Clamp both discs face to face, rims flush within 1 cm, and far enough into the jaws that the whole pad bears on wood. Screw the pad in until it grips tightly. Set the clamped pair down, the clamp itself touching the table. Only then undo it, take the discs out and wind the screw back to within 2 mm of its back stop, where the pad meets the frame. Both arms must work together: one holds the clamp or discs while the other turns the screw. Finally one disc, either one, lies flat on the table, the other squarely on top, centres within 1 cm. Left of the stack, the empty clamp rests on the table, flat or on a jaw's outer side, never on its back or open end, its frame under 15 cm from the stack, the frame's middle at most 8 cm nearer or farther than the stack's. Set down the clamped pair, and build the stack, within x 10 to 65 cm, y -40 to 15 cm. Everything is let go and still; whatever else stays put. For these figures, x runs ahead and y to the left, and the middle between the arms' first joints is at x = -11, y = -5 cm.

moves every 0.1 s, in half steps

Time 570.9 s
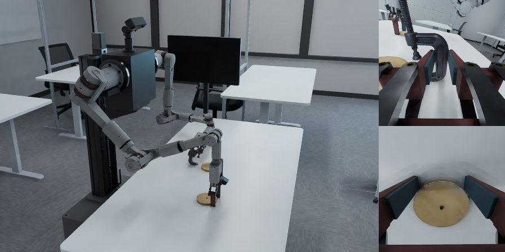C521 R528725597500600500466500406068e448676613 L501707688463514408408480534021e467698823

L500508500
L500508500
L500508500
R498494501 L500508500
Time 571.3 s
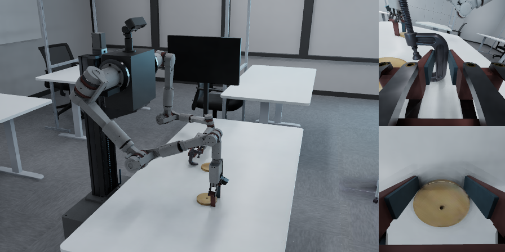C521 R528725597500600500466500406068e448676613 L501707687463513408408481534021e467698822

R498488501 L500506500
R500486500 L500506500
R502486499 L500506500
R502492499 L500504500
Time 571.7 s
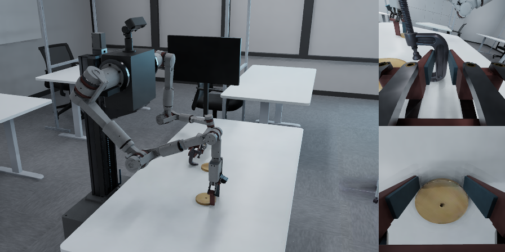C521 R527723597499600500466500406067e449676613 L502707687463512408408481534021e468698822

R500492500 L501504502
R500490500 L501504502
R502490499 L500504500
R502492499 L500506500
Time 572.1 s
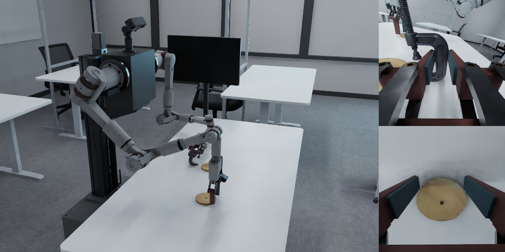C521 R527721597499600500466500406067e449675613 L502707687463512408408481534021e467698822

R500492500 L501506502
R500492500 L501506502
R502494499 L500506500
R502494499 L501504502
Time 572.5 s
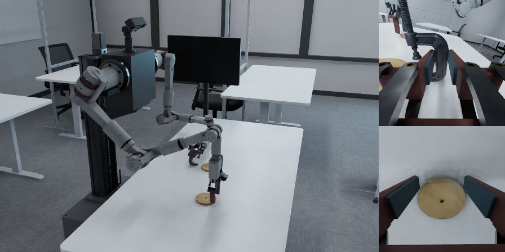C521 R527720597500600500466500406067e450675612 L502707687463512408408481534021e467698822

R500494500 L501504502
R499494498 L500506500
R500494500 L501506502
R500494500 L501506502
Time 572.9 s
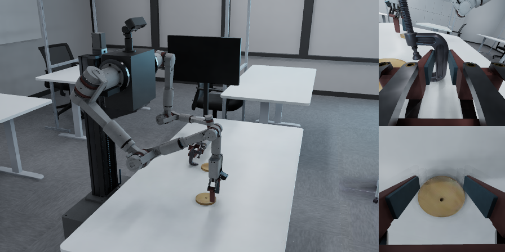C521 R527719597499600500466500406067e450675612 L502707687463512408408481534021e467698822

R502494499 L500506500
R502496499 L501506502
R500496500 L501506502
R500494500 L501506502
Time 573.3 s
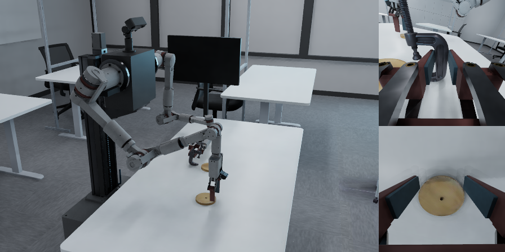C521 R527718597499600500466500406067e450675612 L502707687463511408408481534021e467698821

R502494499 L501506502
R502496499 L500506500
L500506500
L501506502
L501506502
L501506502
L501506502
L501506502
L501506502
L500506500
L500506500
L501506502
L501506502
L501506502
L501506502
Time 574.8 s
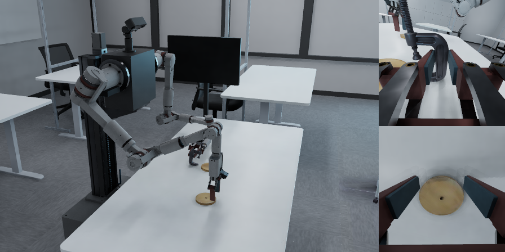C521 R527717597500600500466500406067e451674612 L502707687463511408408481534021e467698821

R504510505500492500512 L501506502
R507520508500482500512 L501506502
R507522508500482500509 L501506502
R504524505500486500500 L501506502
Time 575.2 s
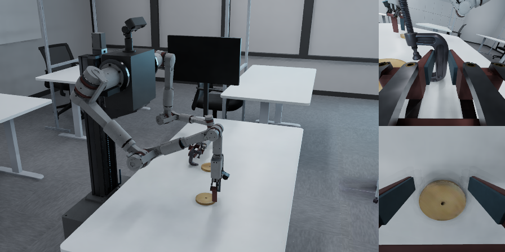C521 R529720598500600500476500403078e450675612 L502707687463511408408481534021e467698821

R501526502500486500500 L501506502
R499526503498488501500 L501506502
R492516503498494501500 L501506502
R484506504 L501506502
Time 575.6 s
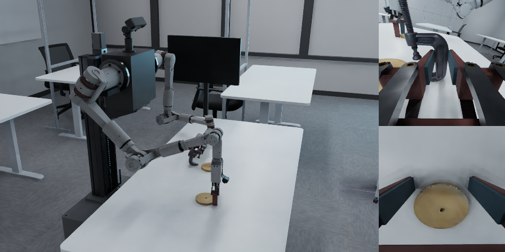C521 R528725599500600499483499402078e448676612 L502707687463511408408481534021e467698821

R484502502 L500506500
R485502501 L500506500
R490500502 L501506502
R492500503 L501506502
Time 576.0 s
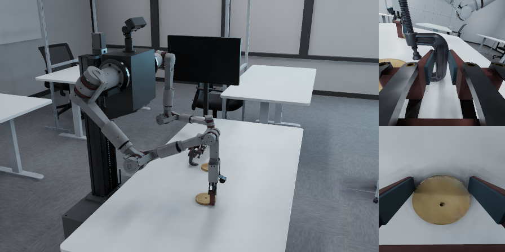C521 R525725599500600499483499401078e446678612 L502707687463511408408481534021e467698821

R494500500 L501506502
R496502499 L501506502
R496502501500500500489 L501506502
R496500501500500500489 L501506502
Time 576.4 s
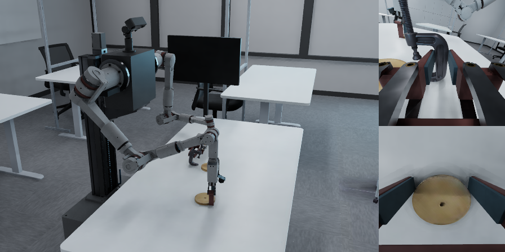C521 R524725599500600499483499401077e445678612 L502707687463511408408481534021e467698821

R498500501500500500490 L501506502
R498502501500500500491 L501506502
R498500501500500500491 L501506502
L501506502
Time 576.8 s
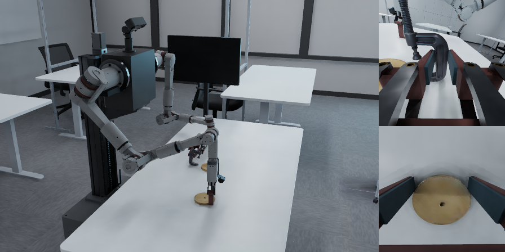C521 R524725599500600499483499401077e445679612 L502707687463511408408481534021e467698821

R500488500 L501506502
R500476500 L501506502
R500472500500500500495 L501506502
R502472499 L501506502
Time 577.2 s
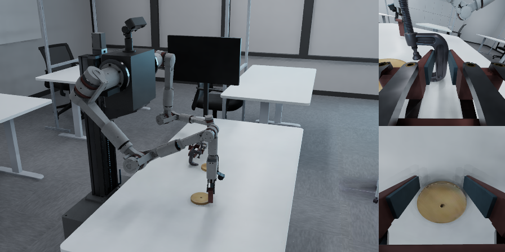C521 R523721599499600499483499401067e446678612 L502707687463511408408481534021e467698821

R502472499 L501506502
R500500500 L501506502
R500500500 L500506500
R498492501 L501506502
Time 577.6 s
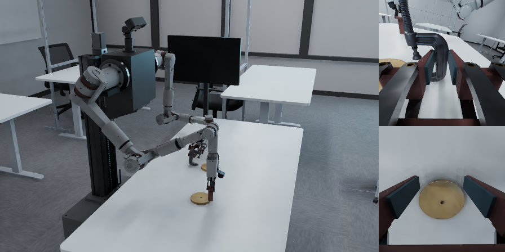C521 R523719600499600499483499401067e447677612 L502707687463511408408481534021e467698821

L501506502
L501506502
L501506502
R500500500e500500500 L501506502
R497500499500506500500e499500498 L501506502
R497500497500512500500e499500496 L501506502
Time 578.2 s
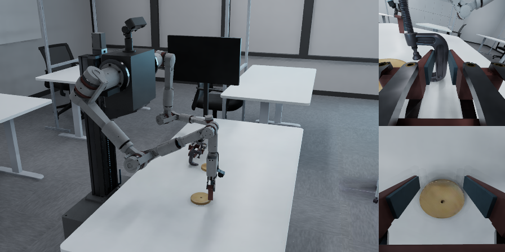C521 R523718599500600499480499402067e447677611 L502707687463511408408481534021e467698821

R494500496500516500500e497502497 L501506502
R492502496498522501500e497502497 L501506502
R492502496498526501500e496502495 L501506502
R491500493500530500500e494502494 L501506502
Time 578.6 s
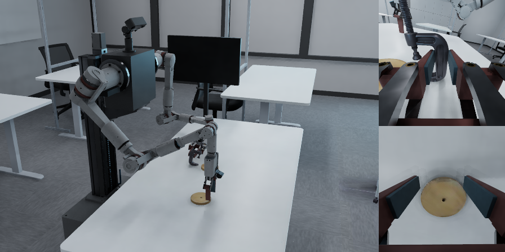C521 R522718598500600499462498407067e446677610 L502707687463511408408481534021e467698821

R489500493500534500500e494504494 L501506502
R489500493498538501500e491504493 L500506500
R488500491498540501500e491504493 L501506502
R487500492498542501500e488506491 L501506502
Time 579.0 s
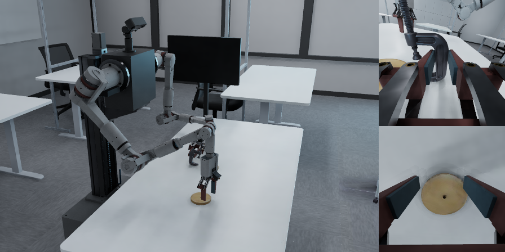C521 R520718597499600498436498423067e445678609 L502707687463511408408481534021e467698821

R485502493497544499500e488506491 L501506502
R486502490497546499500e487506492 L501506502
R484502491498546501500e488504491 L501506502
R485500493497546499500e488504491 L501506502
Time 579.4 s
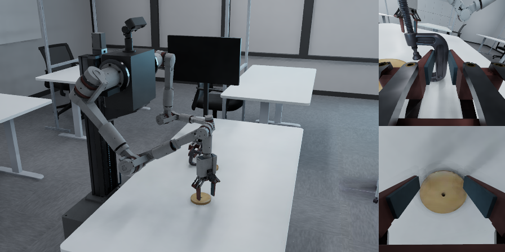C521 R517718595499600497413497451067e442679607 L502707687463511408408481534021e467698821

R485500493497548499500e488506491 L501506502
R485502493498548501500e488504491 L501506502
R485502493497546499500e488504491 L501506502
R485500493497544499500e486506490 L501506502
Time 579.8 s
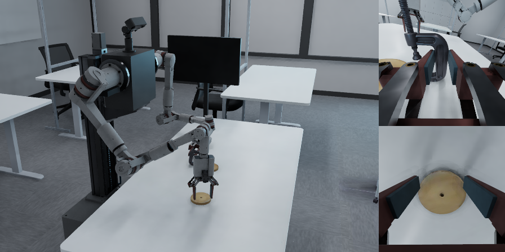C521 R513718593498600496401498487067e440680605 L502707687463511408408481534021e467698821

R483500493497544499500e488504491 L501506502
R485500493497542499500e488504491 L501506502
R487502494497540499500e491504493 L501506502
R487502494497538499500e491502493 L501506502
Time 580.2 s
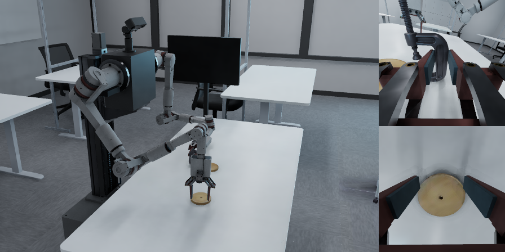C521 R510718592498600495402499520067e437681603 L502707687463511408408481534021e467698821

R488500496498534501500e491502493 L501506502
R488500496497530499500e494502494 L501506502
R490500497497526499500e492504496 L501506502
R490502497500522500500e494502496 L501506502
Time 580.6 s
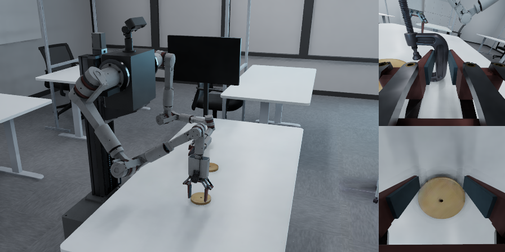C521 R508718591497600494409500541067e436682602 L502707687463511408408481534021e467698821

R495500498499518498500e494502496 L501506502
R495500498497512499500e497502497 L501506502
R497500499500506500500e499500498 L501506502
Re502500499 L501506502
